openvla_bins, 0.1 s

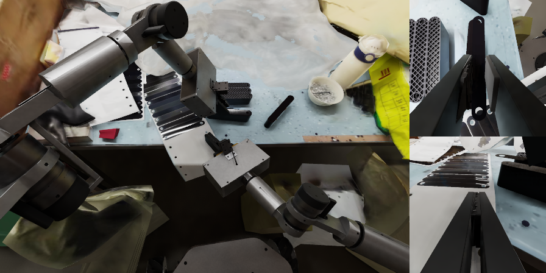R 15 8 596, -52 -54 66, 84 -45 30, 0. L 52 -81 591, 53 39 75, -3 90 -44, 15. Camera 555, 7 -44 -90

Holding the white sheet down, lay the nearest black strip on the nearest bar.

128 128 128 128 128 128 0 128 128 133 128 128 128 42
